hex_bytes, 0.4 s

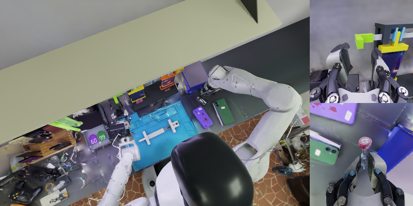R 324 1118 375, -5 100 -7, -73 1 68, 13. L -186 914 225, -23 -26 94, 97 0 23, 40. Camera 1228, 0 96 27, 100 0 0

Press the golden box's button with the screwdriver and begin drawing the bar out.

74D796A727C865784CFFF8018047FF800800800A9E
